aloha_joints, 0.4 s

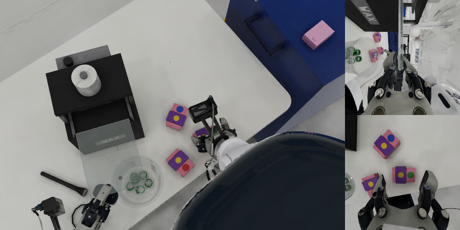R joints -94 -80 70 -118 -92 38 63, 350 -201 63, 55 -15 -82, -27 -96 -1, 88. L joints 85 -72 -87 -92 -18 -9 -61, 385 99 180, 43 -90 0, 0 0 100, 9. Camera 207 51 1052, 24 -20 -95, -65 -76 0
[1.477, -1.255, -1.516, -1.607, -0.311, -0.154, -1.069, 0.08, -1.648, -1.392, 1.228, -2.063, -1.603, 0.671, 1.095, 0.76]

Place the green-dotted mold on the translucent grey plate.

[1.477, -1.255, -1.516, -1.607, -0.311, -0.154, -1.069, 0.00, -1.653, -1.420, 1.232, -1.932, -1.536, 0.657, 0.930, 0.74]
